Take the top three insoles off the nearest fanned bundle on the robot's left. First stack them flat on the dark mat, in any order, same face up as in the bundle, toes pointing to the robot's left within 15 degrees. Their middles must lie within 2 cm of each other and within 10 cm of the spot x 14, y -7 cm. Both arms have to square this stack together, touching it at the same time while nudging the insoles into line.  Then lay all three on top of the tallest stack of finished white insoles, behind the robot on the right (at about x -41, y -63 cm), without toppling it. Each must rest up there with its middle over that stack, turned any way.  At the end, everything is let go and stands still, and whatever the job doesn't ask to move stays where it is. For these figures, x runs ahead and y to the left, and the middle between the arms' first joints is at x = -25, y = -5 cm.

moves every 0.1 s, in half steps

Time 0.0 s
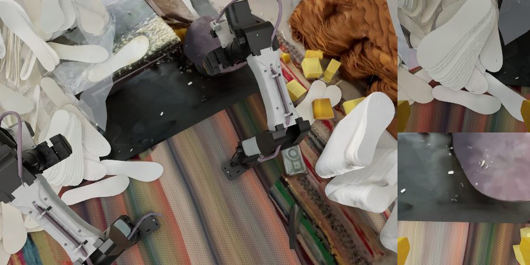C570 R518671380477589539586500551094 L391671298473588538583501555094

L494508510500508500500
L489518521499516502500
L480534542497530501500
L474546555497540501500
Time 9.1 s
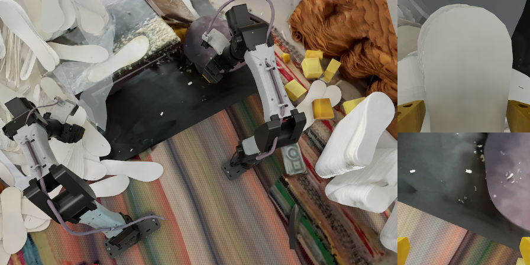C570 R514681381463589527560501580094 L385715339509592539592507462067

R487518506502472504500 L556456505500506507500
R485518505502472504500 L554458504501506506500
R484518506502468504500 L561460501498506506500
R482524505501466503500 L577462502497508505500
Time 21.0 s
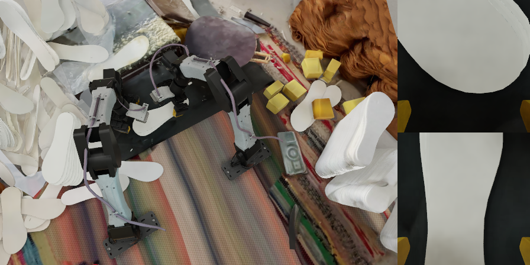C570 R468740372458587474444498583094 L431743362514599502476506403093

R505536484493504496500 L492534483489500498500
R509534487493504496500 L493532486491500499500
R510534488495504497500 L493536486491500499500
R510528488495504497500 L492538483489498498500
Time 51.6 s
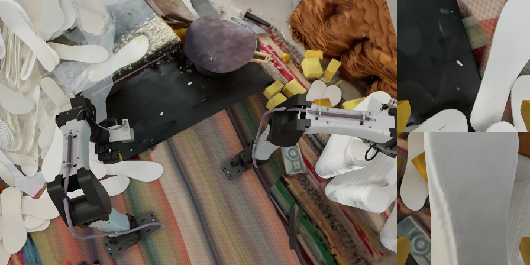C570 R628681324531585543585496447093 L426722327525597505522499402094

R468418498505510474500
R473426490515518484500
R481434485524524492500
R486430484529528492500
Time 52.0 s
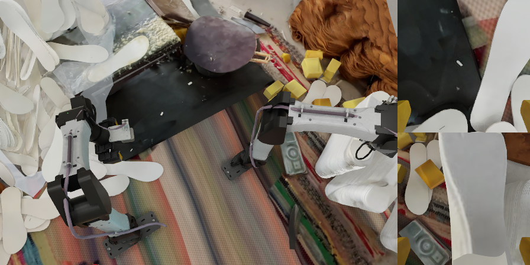C570 R623674322538581545580495440093 L426722327525597505522499402094

R489424488526524488500
R488422492523522486500
R489430495519518486500
R489438498516514486500
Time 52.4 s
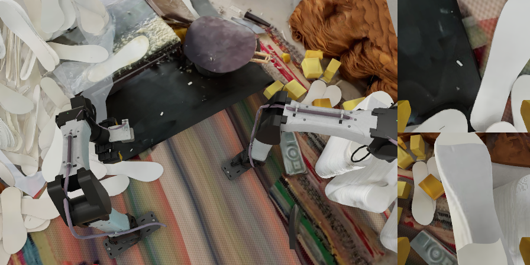C570 R622668320545575549573502431093 L426722327525597505522499402094

R492448502510510488500
R493456503505506489500
R496462502502504489500
R494462501500502488500
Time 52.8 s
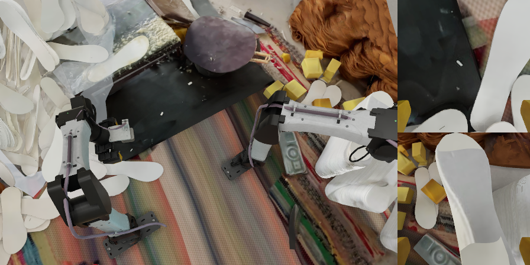C570 R622666320546574550571504429093 L426722327525597505522499402094

R494464501500502488500
R496464500500502488500
R496466500500502488500
R496466500499502490500
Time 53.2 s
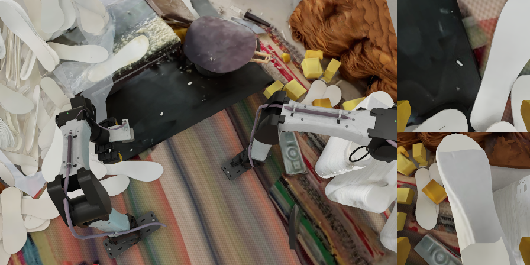C570 R621666320546573550571504429093 L426722327525597505522499402094

R496466500499502490500
R497466501498502489500
R498468499498502489500
R498468499498502489500
R498468499498502489500
R498468499498502489500
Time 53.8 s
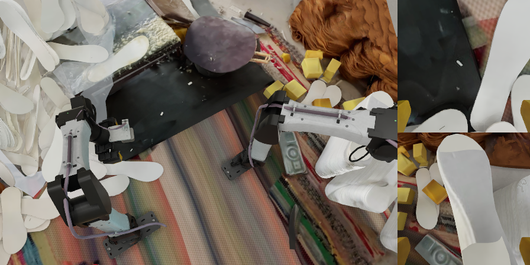C570 R621665320546573550571504429093 L426722327525597505522499402094

R498468499498502489500
R497474501499502490500
R496482500502502494500
R498490499
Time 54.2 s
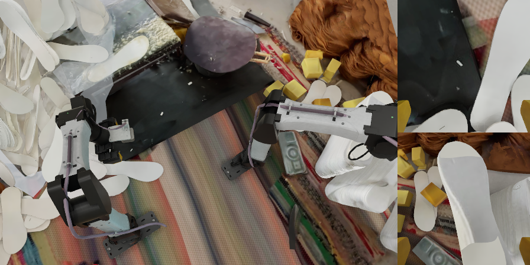C570 R621662320549572549570501429093 L426722327525597505522499402094

R500494500
R500496500
R500496500
R500496500
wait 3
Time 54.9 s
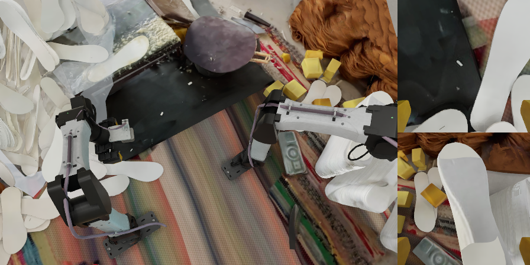C570 R621662320550571550570501429093 L426722327525597505522499402094

hold
hold
hold
hold
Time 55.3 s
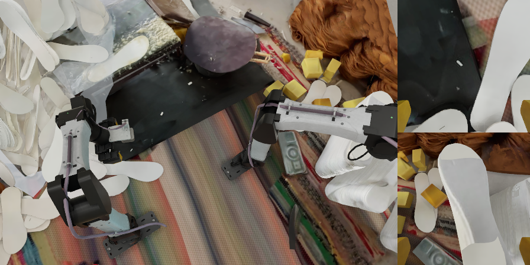C570 R621662320550571550570501429093 L426722327525597505522499402094

hold
hold
hold
hold
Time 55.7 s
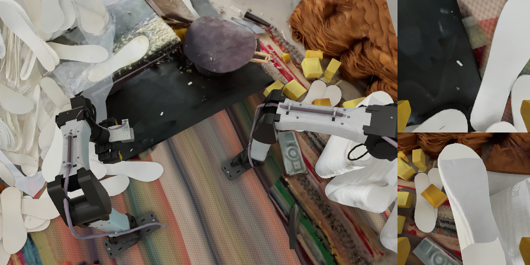C570 R621662320550571550570501429093 L426722327525597505522499402094

hold
hold
hold
hold
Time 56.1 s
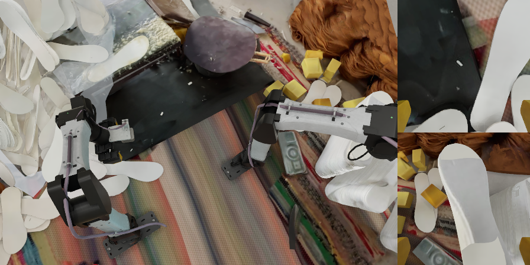C570 R621662320550571550570501429093 L426722327525597505522499402094

done
